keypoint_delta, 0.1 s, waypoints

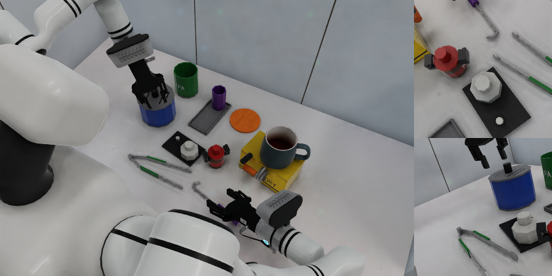R 34 770 374, -64 38 66, 76 28 58, 62. L -140 689 629, 31 93 -21, -92 24 -30, 39. Camera 835, 0 81 59, 100 0 0

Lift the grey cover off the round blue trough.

L507487508479508541476514520
